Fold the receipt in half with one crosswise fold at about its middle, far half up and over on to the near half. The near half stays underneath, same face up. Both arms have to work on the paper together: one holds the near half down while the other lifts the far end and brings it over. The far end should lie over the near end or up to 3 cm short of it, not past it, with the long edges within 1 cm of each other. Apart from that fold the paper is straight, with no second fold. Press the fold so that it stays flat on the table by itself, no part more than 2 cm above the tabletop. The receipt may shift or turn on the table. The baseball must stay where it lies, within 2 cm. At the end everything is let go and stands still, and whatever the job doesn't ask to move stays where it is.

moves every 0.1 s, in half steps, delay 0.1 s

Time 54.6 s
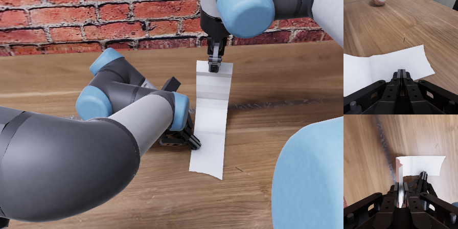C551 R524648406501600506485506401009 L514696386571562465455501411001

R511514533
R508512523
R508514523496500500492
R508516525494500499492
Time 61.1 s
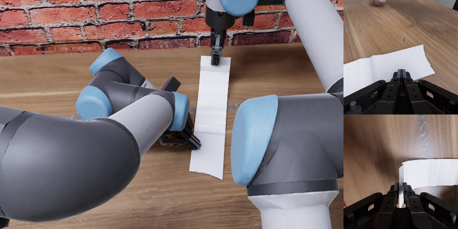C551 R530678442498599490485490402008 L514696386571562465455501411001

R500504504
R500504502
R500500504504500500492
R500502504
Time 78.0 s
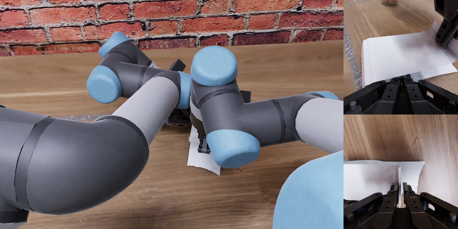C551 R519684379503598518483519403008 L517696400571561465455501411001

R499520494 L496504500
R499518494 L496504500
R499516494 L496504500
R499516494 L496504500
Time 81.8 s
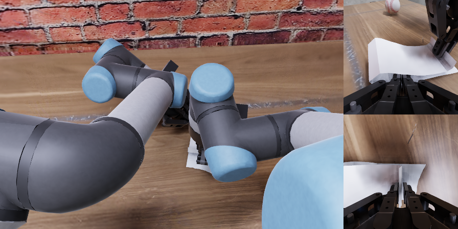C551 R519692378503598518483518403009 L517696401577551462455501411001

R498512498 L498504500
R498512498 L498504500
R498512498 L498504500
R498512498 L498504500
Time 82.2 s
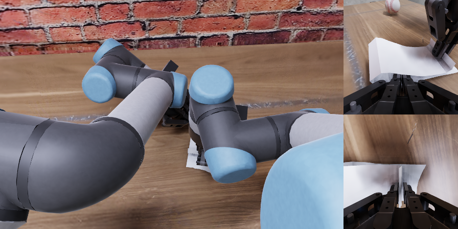C551 R519693378503598518483519403009 L517696401577551462455501411001

R498512498 L498504500
R498512498 L498504500
R498512498 L498504500
R498510498 L498504500
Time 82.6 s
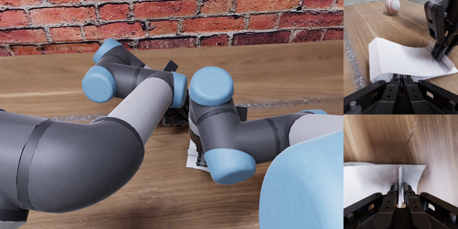C551 R519694378503598518483519403009 L517696401577551462455501411001

R498508498 L498504500
R498508498 L498504500
R498508498 L498504500
R498508498 L498504500
R498506498 L498504500
R498506498 L498504500
R498506498 L498504500
R498506498 L498504500
R498506498 L498504500
R498506498 L498504500
R498506498 L498504500
R498506498 L498504500
R498506498 L498504500
R498506496 L498504500
R499506494 L498504500
R499506492 L498504500
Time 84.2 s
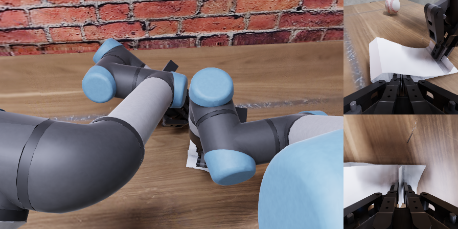C551 R519695377503598518483518403009 L517696401577551462455501411001

R499504492 L498504500
R499502494 L498504500
R499500494 L498504500
R501498494 L498504500
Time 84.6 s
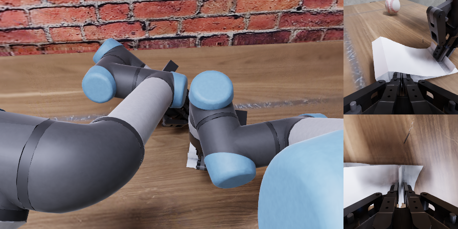C551 R519695376503598518483518403009 L517696401577551462455501411001

R501498494 L498504500
R500500496 L498504500
R500502498 L498504500
R500504500 L498504500
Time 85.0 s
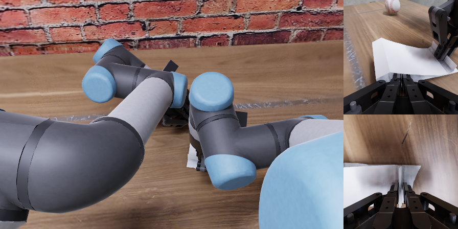C551 R519695375503598518483518403009 L517696401577551462455501411001

R500506500 L498504500
R500508500 L498504500
R500508500 L498504500
R500506500 L498504500
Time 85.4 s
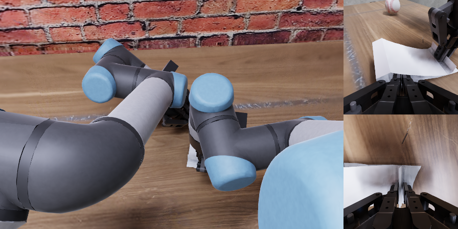C551 R519696375503598518483518403009 L517696401577551462455501411001

R500506498 L498504500
R500508498 L498504500
R500510498 L498504500
R500500500 L498504500
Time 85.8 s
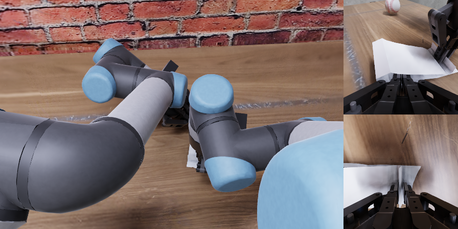C551 R519696376503598518483519403009 L517696401577551462455501411001

R500500500 L498504500
L498504500
L498504500
L498504500
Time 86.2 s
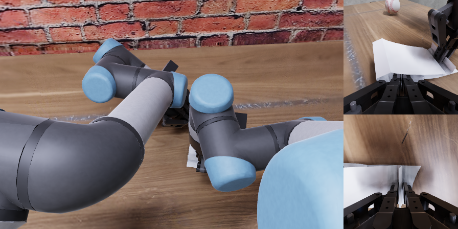C551 R519696375503598518483518403009 L517696401577551462455501411001

R500504500 L498504500
R500504500 L498504500
L498504500
L498504500
L498504500
L498504500
L498504500
L498504500
L498504500
L492500501
L486494503
L476494504
L469494505
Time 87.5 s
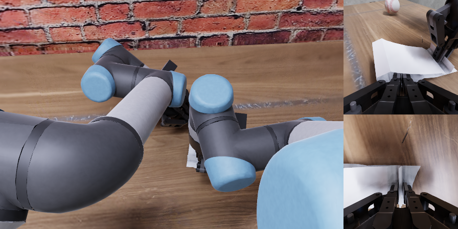C551 R519697375503598518483518403008 L515696400577551461454500411001

L465492507
L469492507
L473488507
L477486508
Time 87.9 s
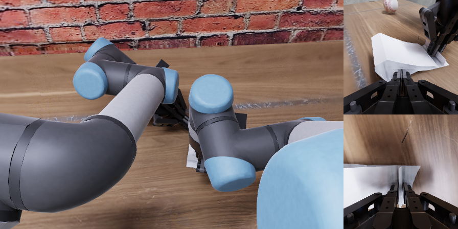C551 R518697375503598518483518403008 L510696401576551461454500411001

L477486508
L479484506
L481484506
L483484506
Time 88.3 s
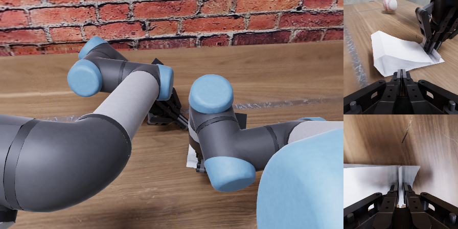C551 R518697375503598518483518403008 L507695401576551461454500411001

L483464508
L483444506
L487448507
L491470505
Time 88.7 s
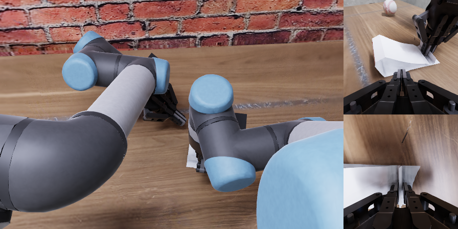C551 R518697375503598518483518403008 L505689401576551461454500411001

L495486506
L495488506
L495488506
L495488506
L498490504
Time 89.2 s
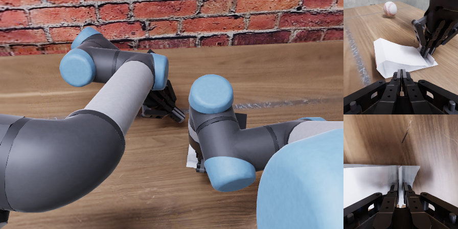C551 R518697375503598518483518403008 L504688402576551461455500411001

L500494502
L500496502
hold
hold
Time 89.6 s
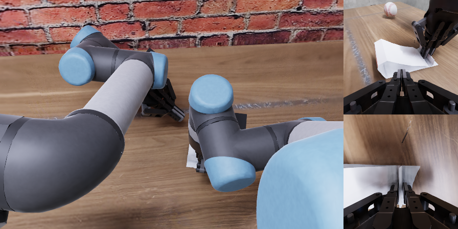C551 R518697375503598518483518403008 L504688402577551461455501411001

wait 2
L503476508502502504499
L506454517503504508499
L516454518503504508499
L525472513503502506499
L531484509
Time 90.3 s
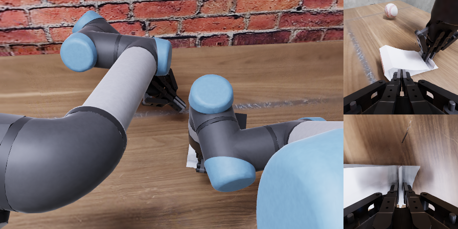C551 R519697375503598518483518403008 L506681405574555461453500412001

L531484511502500504499
L525486509
L528498505502500504499
L532506501
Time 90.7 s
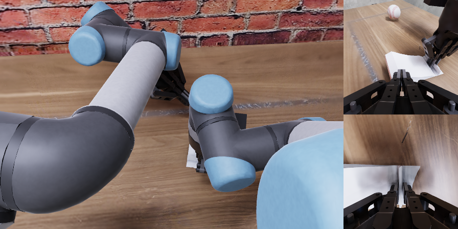C551 R518697375503598518483518403008 L511678407572557462453500412001

L538508502
L536506500
L536508500500500502499
L526510499
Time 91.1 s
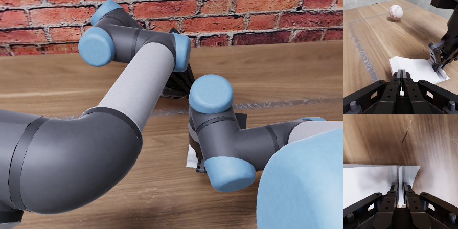C551 R518697375503598518483518403008 L517678407572558463453501412001

L520520500
L514528501
L516534502
L514530501
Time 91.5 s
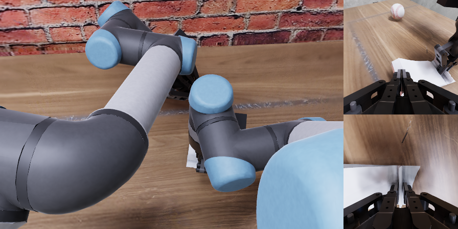C551 R518697375503598518483518403008 L519680408572559463453501412001

L510528503
L506528503
L506528503
L506526503
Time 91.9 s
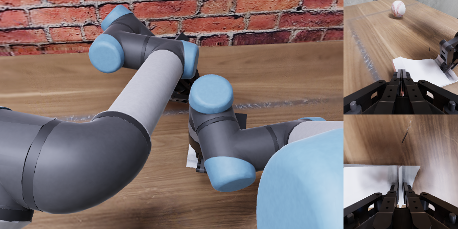C551 R518697375503598518483518403008 L520683408572559463453501412001

L504524502
L504524502
L504522502
L504520502
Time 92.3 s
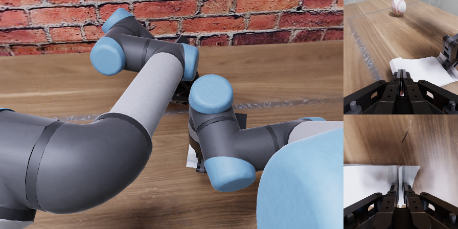C551 R518697375503598518483518403008 L520686409572559463453501412001

L504518500
L502518500
L504518500
L504518500
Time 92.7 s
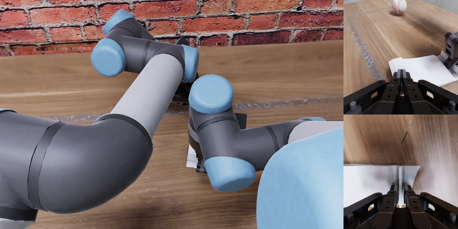C551 R518697375503598518483518403008 L520687410572559463453501412001

L502518500
L502518500
L502518500
L502518500
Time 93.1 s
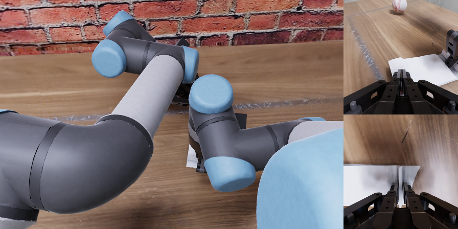C551 R518697375503598518483518403008 L520688410572559463453501412001

L502518500
L502516500
L502516500
L502516500
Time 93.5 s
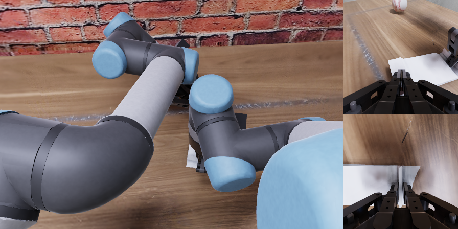C551 R518697375503598518483518403008 L520689410572559463453501412001

L502518500
L502518500
L502518502
L502514500
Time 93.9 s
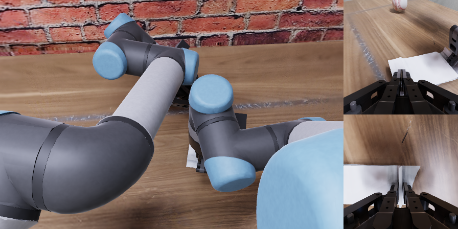C551 R518697375503598518483518403008 L521690410572559463453501412001

L502512500
L502512498
L502510498
L502508498
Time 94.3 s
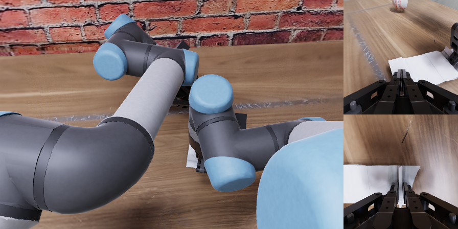C551 R518697375503598518483518403008 L521691411572559462453501412001

L502506498
L500504498
hold
hold
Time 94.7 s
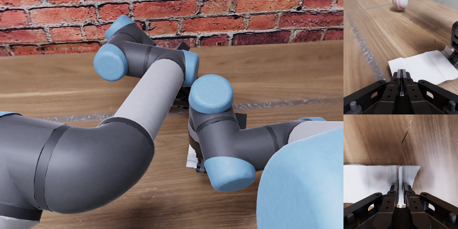C551 R518697375503598518483518403008 L521691410572559462453500412001

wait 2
L500504500498500498499
L500506500
L500508502496500496499
L498506502
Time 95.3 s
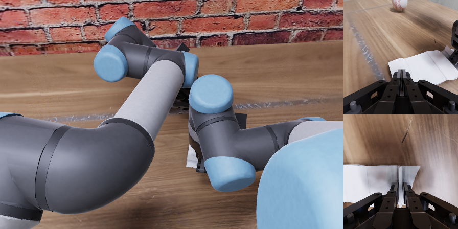C551 R518697375503598518483518403008 L521692410572557462453500412001

L498508502499500494499
L498506502
L498504502498500496499
L496504502
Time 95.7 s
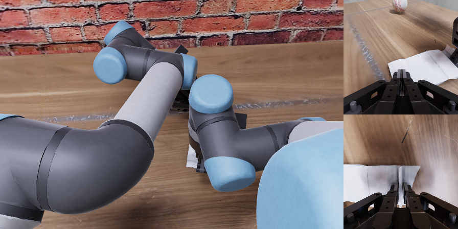C551 R518697375503598518483518403008 L521694410574555461453500412001

L496504504
L498506504500500498499
L498504504
L498504504498500496499
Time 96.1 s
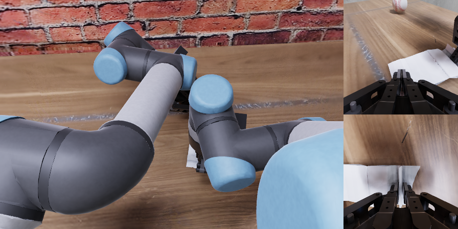C551 R518697375503598518483518403008 L521695410574554460453500412001

L496502504
L498502504
L498502504
L498504504
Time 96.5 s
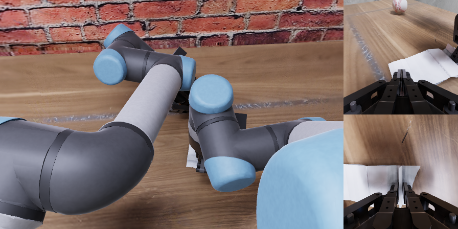C551 R518697375503598518483518403008 L521695411575553460453500412001

L498504504
L496500504
L496500504
L496500502
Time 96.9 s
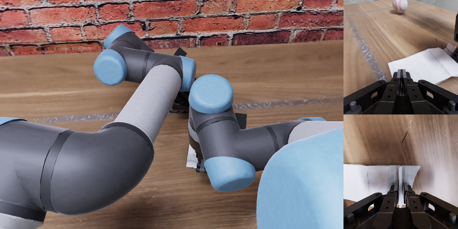C551 R518697375503598518483518403008 L521696411575553460453500412001

L498500502
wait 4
R500498500496500500540
R500496500490500501540 L498502502
R500492502486500501540 L500504502
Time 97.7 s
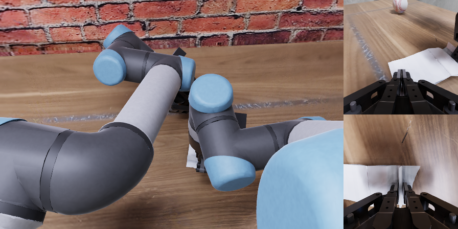C551 R518696375503599516483516403021 L521696411575553460453500412001

R502490504488500503540
R502490504488500501540 L500504498
R502492502490500503540 L500504498
R502490504490500501527 L500504498
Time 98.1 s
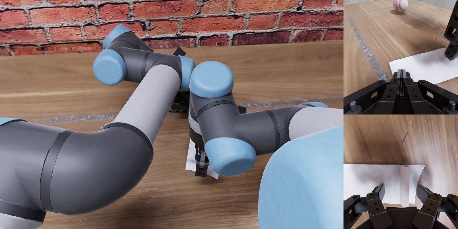C551 R518695376502600508483508402070 L521696411575553460453501412001

R503492506492500503515 L500504498
R503492508492500501500 L500504498
R505494509492502501500 L500504498
R503494506492502501500 L500504498
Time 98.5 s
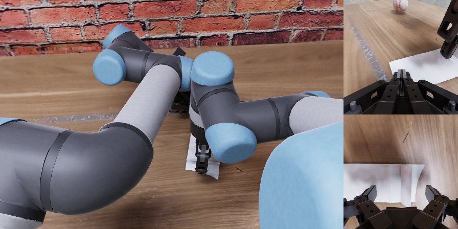C551 R518694376501600502483502401085 L521696411575553460453501412001

R503496508494502501500 L500504498
R503498506494500501500 L500504498
R505500509 L500504498
R505498509496500502500 L500504498
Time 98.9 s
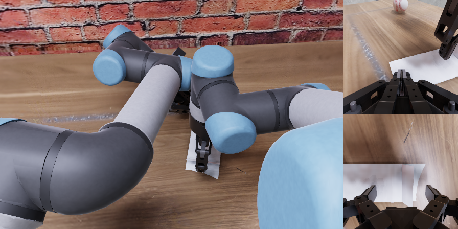C551 R518694377500600498483498401085 L521696411575553460453501412001

R503498508496500502500 L500504498
R503498508494500501500 L500504498
R503500506 L500504498
R505502507 L500504498
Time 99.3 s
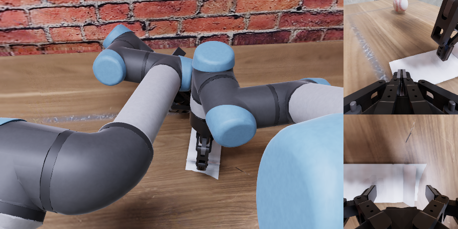C551 R518694378499600495484495401085 L521696411575553460453501412001

R504504504 L500504498
R504502504 L500504498
R504500504 L500504498
R504498504 L500504498
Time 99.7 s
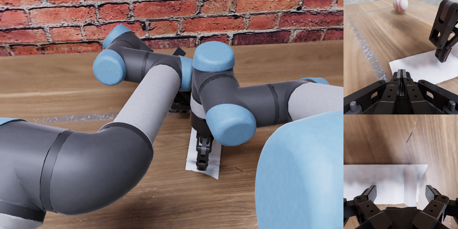C551 R519695378499600494484494402085 L521696411575553460453501412001

R502496504 L500504498
R502496502 L500504498
L500504498
L500504498
L500504498
L500504498
R498508496 L500506498
R499518490 L500508498
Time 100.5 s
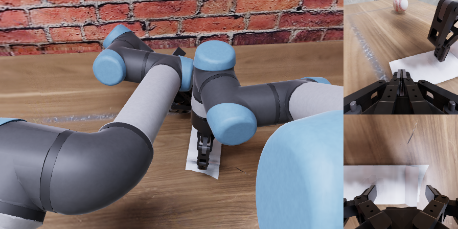C551 R519695379499600495483495402085 L521696411575553460453501412001

R496524481 L500508498
R494524475 L500510498
R494518479 L500510498
R496512480 L500510498
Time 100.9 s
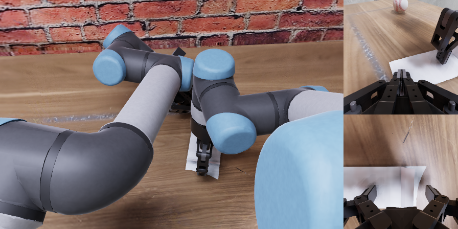C551 R519699376499600495483495402085 L521696411575553460453501412001

R494506477 L500510498
R493504473 L500510498
R494502477 L500510498
R494502479 L500510498
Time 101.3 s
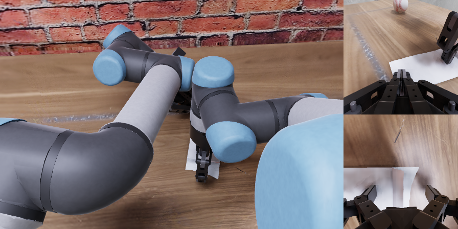C551 R518699372499600495483495402085 L521696411575553460453501412001

R494502479 L500510498
R494502477 L500510496
R494502479 L500510496
R496502481 L500510496
